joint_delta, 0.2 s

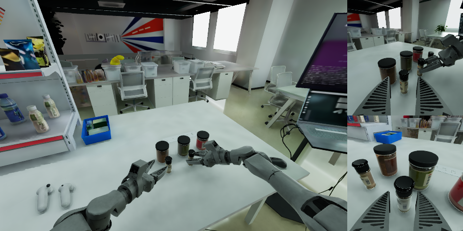R joints -23 -30 -31 -64 16 -13 43, 673 -95 59, 50 66 -56, 80 -60 0, 68. L joints 67 50 24 -124 -38 12 13, 535 89 150, 84 -43 -34, -46 -89 0, 69. Base. Camera 46 26 716, 87 -1 -49, 0 -100 1

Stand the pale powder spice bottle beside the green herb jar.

R501500498500498500500501 L500500500500500500500501 B500500500
